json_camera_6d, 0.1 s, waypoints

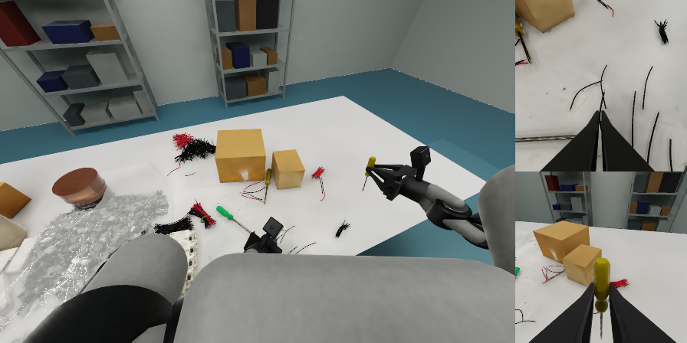R 340 -8 541, -56 -47 68, 83 -40 39, 17. L 55 225 587, 53 -2 85, 75 48 -45, 3. Base. Camera 631, 1 -69 -73
{"right": {"position": [0.340, -0.008, 0.541], "rotation": [-0.090, -0.784, -0.614, 0.826, -0.404, 0.393], "gripper": 0.017}, "left": {"position": [0.055, 0.225, 0.587], "rotation": [0.395, -0.879, -0.267, 0.752, 0.477, -0.455], "gripper": 0.003}, "base": [0.000, 0.000, 0.000]}

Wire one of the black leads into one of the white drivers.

{"right": {"position": [0.340, -0.008, 0.541], "rotation": [-0.088, -0.788, -0.609, 0.827, -0.399, 0.396], "gripper": 0.000}, "left": {"position": [0.056, 0.220, 0.587], "rotation": [0.391, -0.877, -0.278, 0.754, 0.479, -0.450], "gripper": 0.000}, "base": [0.000, 0.001, 0.000]}
